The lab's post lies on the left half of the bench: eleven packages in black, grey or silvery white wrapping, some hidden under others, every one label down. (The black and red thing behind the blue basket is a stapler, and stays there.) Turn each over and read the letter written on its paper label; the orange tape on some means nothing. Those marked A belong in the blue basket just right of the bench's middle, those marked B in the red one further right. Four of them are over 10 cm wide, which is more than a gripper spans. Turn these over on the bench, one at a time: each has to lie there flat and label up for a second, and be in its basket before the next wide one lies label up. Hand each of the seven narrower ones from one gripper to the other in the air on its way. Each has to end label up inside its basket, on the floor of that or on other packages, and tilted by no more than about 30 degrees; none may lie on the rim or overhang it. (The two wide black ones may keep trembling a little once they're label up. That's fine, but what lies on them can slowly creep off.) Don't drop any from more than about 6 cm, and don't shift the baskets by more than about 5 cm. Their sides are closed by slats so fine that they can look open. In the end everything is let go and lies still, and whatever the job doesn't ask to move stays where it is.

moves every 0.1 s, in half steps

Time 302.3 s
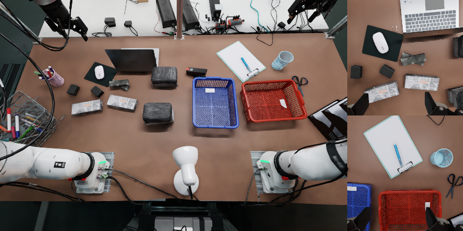C572 R632625395503600496600498504089e634568280 L381633385499600496599500489088e374564269

R472508490504496510500 L508520500500512500481
R444516479508492520500 L516542498500522500481
R425522469512490528500 L522556498502530500482
R413522455513488534500 L528566498502536500500
R407518442515486536500 L530570498502538500500
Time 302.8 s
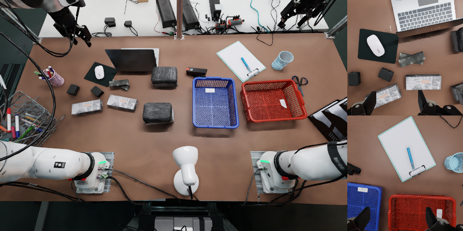C572 R622629395491600501599509508089e634567275 L384641385499600496597500476070e374564269

R411514441515486536500 L528564496502538500500
R409516438515486536495 L526564496502538500500
R407518438515486536495 L526564498502540500500
R411518443515488536495 L524560498502538500500
R409518442515488536500 L524562498502540500500
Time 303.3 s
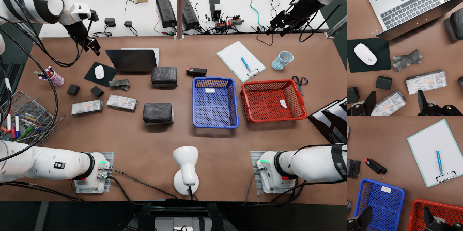C572 R606634387469595507594529517084e635563264 L389653384499600496589499454070e375564270

R409518444517488536500 L526564498504540500500
R413516447517488534500 L524562498504538500500
R413516447517488534500 L524564496504538500500
R411514445517488536500 L524564496502540500500
R413512449515488536500 L522562498502538500500
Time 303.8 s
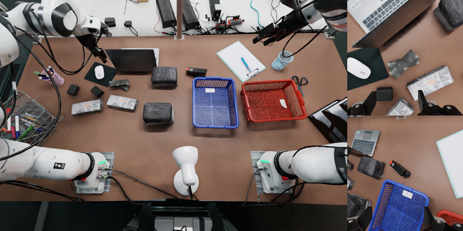C572 R591639381451586511585545527084e636562256 L393664384500600497578498437070e376565271

R413512449515488536500 L522564498502540500500
R413512449517488536500 L522566500504540500500
R419512453517490534500 L520562500504538500500
R419512451517490534494 L518564498504538502500
R417510451517490534494 L518566498502540502500
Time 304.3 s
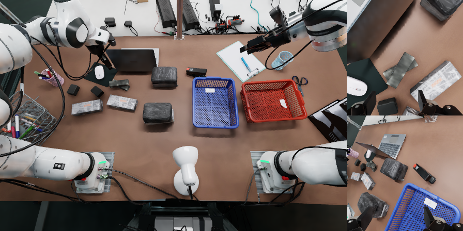C572 R573644374431571513570560538081e637562252 L397677384500600498559498420070e377566275

R421508453517490534494 L516564500502540502500
R421508455517490534500 L512566500504540502500
R421508455517490536500 L510568502504540502500
R425506459515490534500 L506566500504540502500
R425510461515490534500 L504566500504540502500
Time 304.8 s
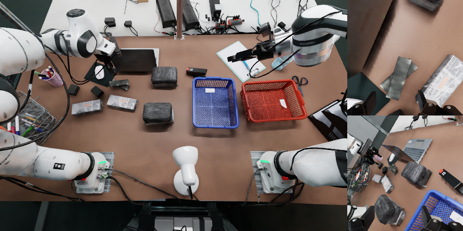C572 R557648366417554513552570549078e637562253 L400690383501600498539498408070e378568280

R421514465515490534500 L502568502504540502500
R421516469513490534500 L500566502504540504500
R417522469513488534495 L498568502502540504500
R414522473513488536495 L498568502502540502500
R418522475513488534500 L498566502502540502500
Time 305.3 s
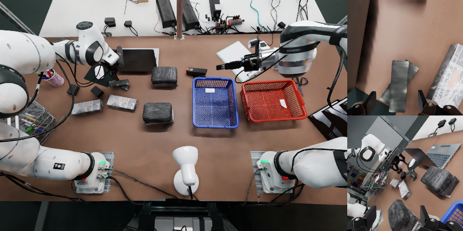C572 R542651358406534510533574559073e634562257 L401703383501600498517498402070e379571286

R416524477513490534500 L496568504504528502500
R416522477513490534500 L494568502504518502500
R420520477513490532500 L494564502502510502500
R440516485510494524500 L494546502502508502500
R448512491510496522500 L494524504502506502500
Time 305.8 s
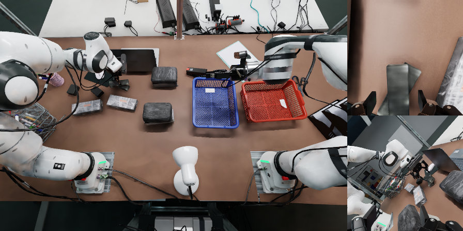C572 R530656352402517505516574565073e628564266 L401714383501600499510499400070e380575293

R450504495510496520500 L494506504502506502500
R452500497508496518500 L492496506504506502500
R454500499508498516500 L492494506504506502500
R458500501506498514500 L492494506504506502500
R462500503506498514500 L494494502
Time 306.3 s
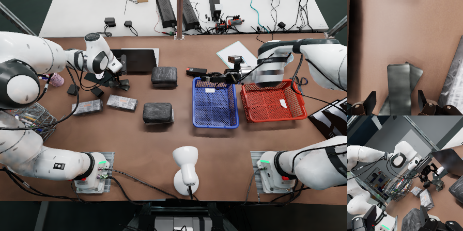C572 R523657349400507502507573568073e624566272 L401716384500600500508500400070e380576294

R466500503506498512500 L496494500
R468500505506500512500 L498496498
R468500505504500512500 L500496496
R470500504504500512500 L500496496
R476498506504500508500 L500496496
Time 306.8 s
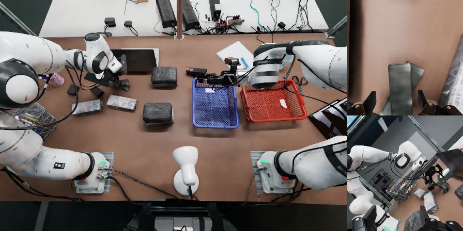C572 R520658348400503500502572570073e622567275 L400715384500600500507500400070e379576293

R480498508504502506500 L500496496
R484494510502502506500 L498498494
R486492510502502506500 L498500494
R486494510502502506500 L498500496
R486494510502502506500
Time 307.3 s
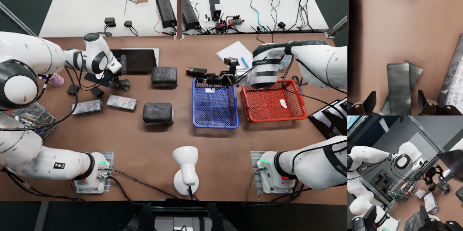C572 R519658348400501501501571570073e621568276 L400715383500600500507500400070e379575293

R488498508
R492500504
R496500502
R498500502
hold
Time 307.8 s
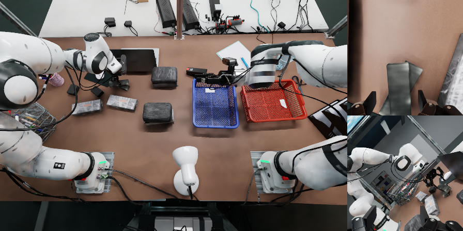C572 R518658349400500501501571571073e620569277 L400715383500600500507500400070e379575293

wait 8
L504508498498496500500
L508514496498492500500
L508526496498492500500
L508538498498492500500
L508548500500494500500
L508554502
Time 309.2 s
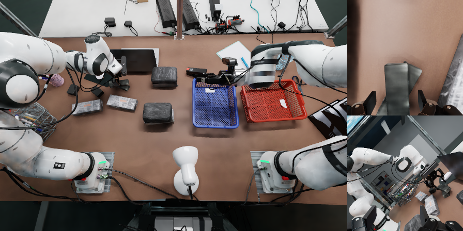C572 R518658349400500501501571571073e620569277 L400718383500600500508500400070e379576294

L508552502
L506546504
L506534504
L506522506
L504514508
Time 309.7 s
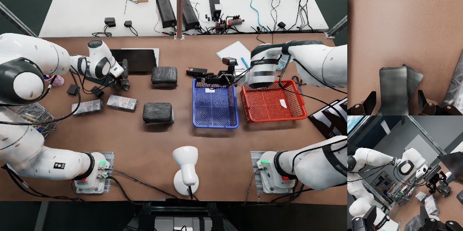C572 R518658349400500501501571571073e620569277 L401723382501600500508500400070e380578297

L504510508
L504510508500496502460
L504510508500496502460
L504510508500496502460
L506508508500498500460
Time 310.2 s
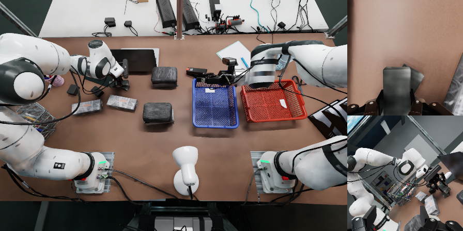C572 R518658349400500501501571571073e620569277 L401724382500600500510500400042e380578297

L506508506498498500460
L504508506498500500460
L502508504498500500460
L502508500
L500508498
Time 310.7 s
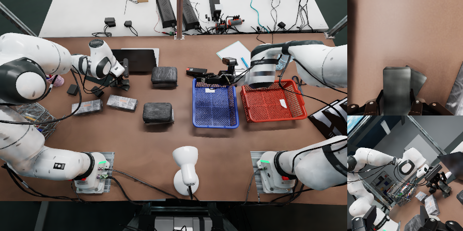C572 R518658349400500501501571571073e620569277 L401724383500600501510501401042e380579298

L500508496
L500508496
L500508496
L500506496
L500488496
L500470496
L500442496
L500412496
L500402492
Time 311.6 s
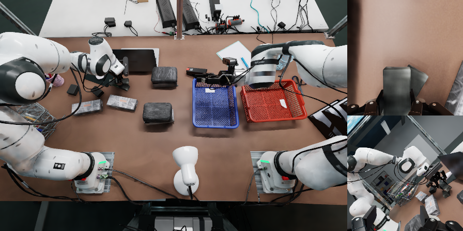C572 R518658349400500501500571571073e621568277 L401720385499600500510500401042e380578297

L512386482494494486490
L526380472490490472490
L528398470490492470490
L528398470489494464490
L532396471489492460490
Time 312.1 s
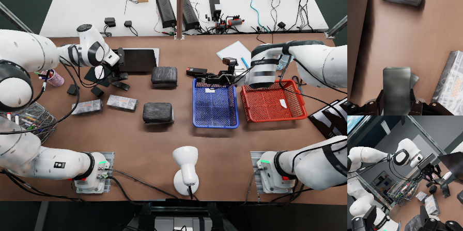C572 R518658349400500501500571571073e621568277 L405705384512599495518493402042e378573290

L530410474491496464490
L536404475491494462490
L546400471489494458490
L544412473491496462490
L550408471493494460490
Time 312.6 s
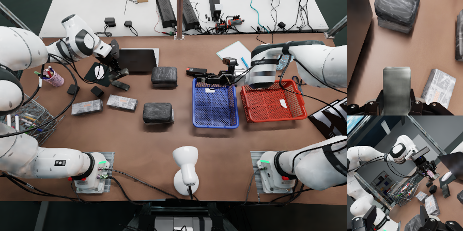C572 R518658349400500501500571571073e621568277 L411693381532594489523481405042e376571286

L561406467493492456490
L555418467495496462490
L561418463495494460490
L571416461493492456490
L561426465495494460490
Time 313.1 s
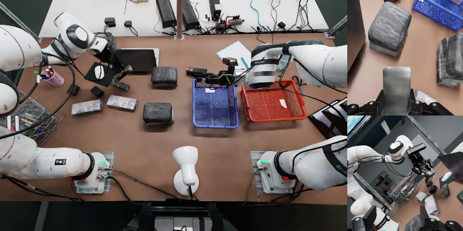C572 R518658349400500501500571571073e621568277 L420685378550585485525470408042e375569283

L565428461495494460490
L573430457495492456490
L563436461499494462490
L567440455499492460490
L573438449497490456490
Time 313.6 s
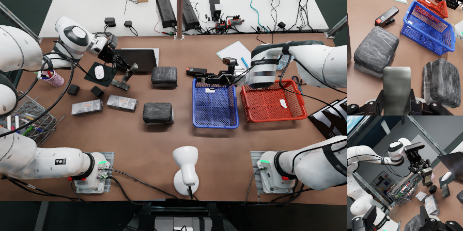C572 R518658349400500501501571571073e621568277 L434677374569570483523456413042e375569283

L561444451499490462490
L563442449497490462490
L569438449497486458490
L557440455499488462490
L561442453499488462490
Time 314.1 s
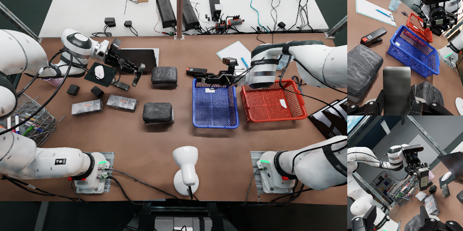C572 R518658349400500501501571571073e621568277 L447673368583553483519445419042e375569282

L565438451499486458490
L555442457501488464490
R478506500 L559442455501486462490
R456514499 L565440457499484460490
R452514501 L555444463501484466490
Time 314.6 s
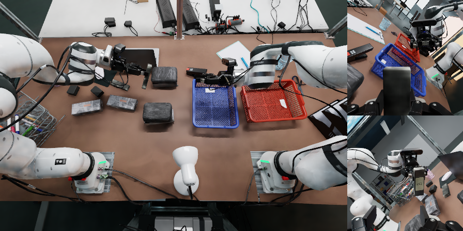C572 R516658348400500501501571570073e620569277 L460667363594532486512435425042e376569282

R436520505 L561448461501484464490
R426528511 L569448463499482460490
R434530515 L559454469503484466490
R430536515 L562462473501484466490
R432536517 L562466483501484466490
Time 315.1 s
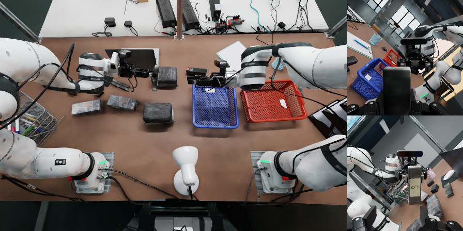C572 R507659347400500501501572570073e616570278 L472662358599513492504429430042e378569282

R434536519 L560468487501484466490
R448530517 L542476493502486474490
R454528517 L534480497506488482490
R458526517 L528478500508490488490
R460524515 L528474502510492492490
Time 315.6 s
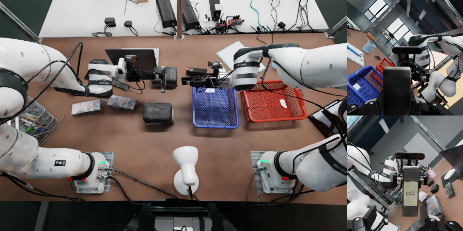C572 R500662347400500501501572569073e612572281 L481662356600503495499426433042e380571286

R462522513 L528472504510492492490
R464522513 L526474508510492494490
R466522513 L526476512512490494490
R468522513 L524480514512490496490
R468524513 L526482514510490496490
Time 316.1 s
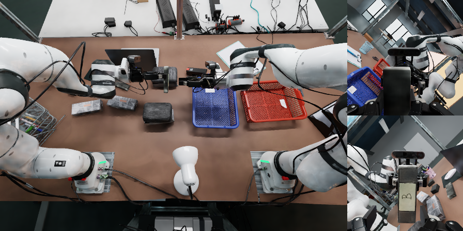C572 R496663348400500501501572569073e611573282 L485661355600501495498426433042e381571286

R470522514 L522482512510490496490
R474522514 L516482512510492496490
R478520514 L510482514510492496490
R482518514 L506482514512490496490
R484518514 L506482514512490496490
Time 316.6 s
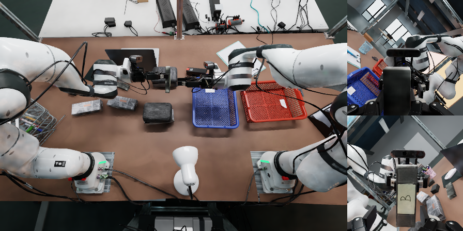C572 R495663348400500501501572570073e610574283 L486661355600501495497426433042e381572287

R484516512 L506482512510490496490
R486516510 L504484508508492498490
R488512508 L500486504506496500490
R492506504 L496490502
L492490502
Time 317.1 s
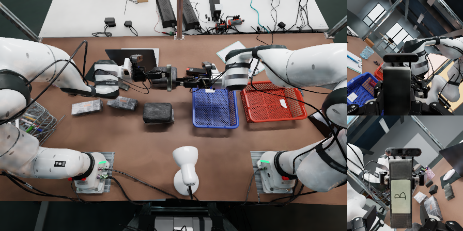C572 R493666349400500501501571571073e608576285 L488660356600500498499429430042e382571286

R502496500 L492492500
R504494498 L494494498
R504494498 L496498496
R504494498 L496502494
R504494498 L496504492
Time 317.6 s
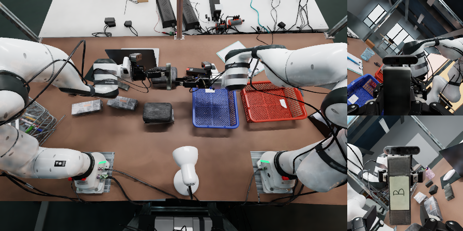C572 R492666350400500501501571571073e607576286 L487659357600500499499430429042e381571285

R504494498 L496504494
R504494498 L498502494
R504494498 L498500496
R504494498
R504494496
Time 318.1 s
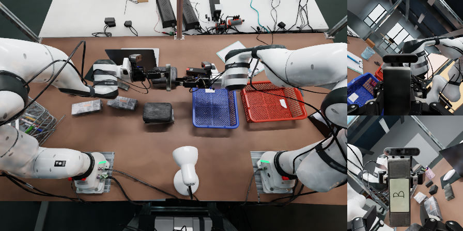C572 R492666350400500501501571571073e607576286 L487659356600500499499429429042e381571285

R504494498
R506496498
R506496498
R506498496
R506500496
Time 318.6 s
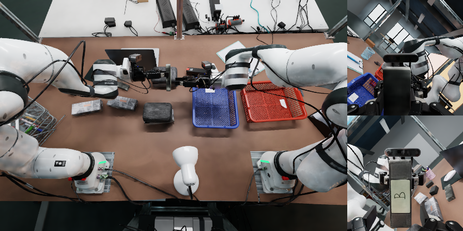C572 R492665349400500501501571571073e608576285 L487659356600500499499429429042e381571285

R506502498
R504502498
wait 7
R486500502
R472502504
R472502504
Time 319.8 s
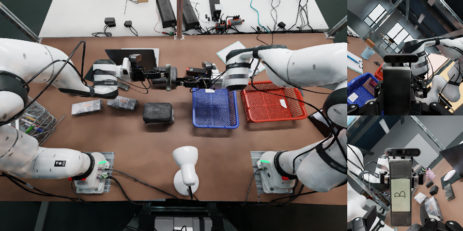C572 R493665349400500501501571571073e608576285 L487659356600500499499429430042e381571285

R460502503
R454506503
R452510503
R456516505
R458520507
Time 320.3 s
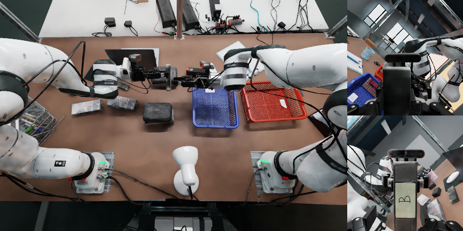C572 R490663348400498501499570571073e607576285 L487659356600500499499429430042e381571285

R456522509
R454524509
R456524509
R458526509
R462526509
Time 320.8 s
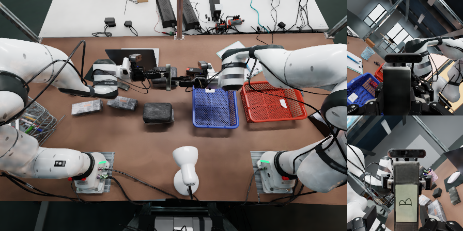C572 R487663348400498501499570571073e606577285 L487659356600500499499429430042e381571285

R466526511
R468524509
R470524510
R470524510
R472524510
